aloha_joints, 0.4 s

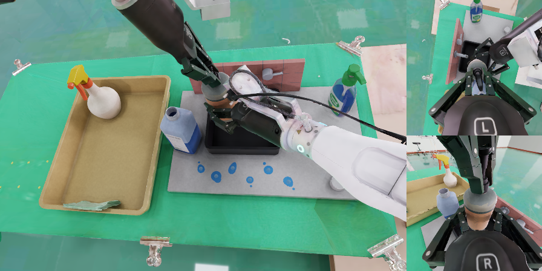R joints 54 -67 -69 73 9 5 -66, 511 107 160, 61 68 -41, 77 -64 8, 66. L joints -116 74 110 -28 51 75 -19, 504 107 240, 6 -35 -94, -97 -23 3, 26. Camera 142 -2 700, 43 22 -88, 11 -98 -19
[-2.030, 1.289, 1.919, -0.497, 0.892, 1.314, -0.335, 0.27, 0.951, -1.178, -1.199, 1.281, 0.156, 0.087, -1.154, 0.69]

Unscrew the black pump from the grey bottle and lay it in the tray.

[-2.110, 1.178, 2.013, -0.897, 0.952, 1.067, -0.848, 0.00, 0.952, -1.177, -1.200, 1.280, 0.156, 0.087, -1.155, 0.26]
